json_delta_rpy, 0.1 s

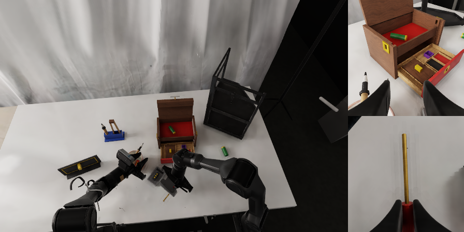R 171 11 51, -22 17 -96, 70 72 -4, 13. L 286 147 150, 65 -66 -38, -71 -70 1, 39. Camera -121 25 1057, 56 -4 -82, -9 -100 -1

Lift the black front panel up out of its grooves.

{"right": {"position": {"x": -0.2, "y": 0.4, "z": -4.0}, "grip": 0.00}, "left": {"grip": 0.40}}
